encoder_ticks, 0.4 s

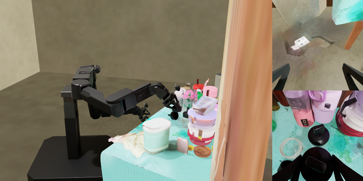R joints -89 51 78 -85 -75 -49 60, 725 -388 129, 71 -21 -68, -28 -96 0, 56. L joints 6 -8 -1 87 -1 0 -34, 616 261 -244, 86 8 -50, 0 -99 -15, 99. Torso joints 240. Base. Camera 399 -2004 832, 4 94 -34, 100 -4 0
1037,2625,2933,1078,1193,1485,2730,56,2121,1957,2039,3035,2041,2046,1666,99,240,0,0,2048

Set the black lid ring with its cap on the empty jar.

1014,2557,2976,1076,1240,1321,2767,46,2121,1957,2039,3035,2041,2046,1666,99,240,0,0,2049
